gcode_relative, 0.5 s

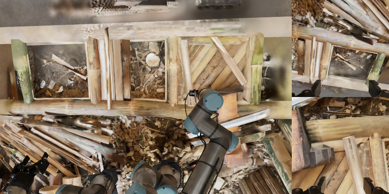R 469 -488 267, 4 6 -100, 32 94 7, 72. L 372 272 596, 48 0 -88, 0 100 0, 87. Camera 586 -403 1446, -7 17 -98, -21 -97 -15

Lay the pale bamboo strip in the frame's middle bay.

T1 G91 G1 X17.9 Y19.0 Z-2.2 A-1.3 B0.6 C5.5 S72.1
T2 G91 G1 X0.0 Y0.0 Z0.3 A-0.1 B-0.1 C0.0 S87.6
